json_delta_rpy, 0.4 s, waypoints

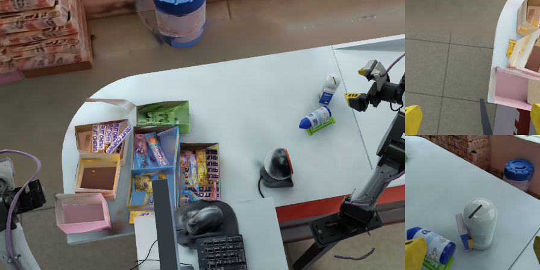R 369 -558 150, 70 57 -43, 62 -78 -1, 94. L 273 450 309, 48 2 -88, 0 -100 -2, 94. Camera -209 122 1504, 38 -12 -92, -31 -95 0

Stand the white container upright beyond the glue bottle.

{"right": {"position": {"x": -0.7, "y": 1.6, "z": 9.6}, "rotation": {"roll": 0.2, "pitch": -1.1, "yaw": 0.4}, "grip": 1.00}, "left": {"position": {"x": -0.1, "y": 0.0, "z": 0.0}}}
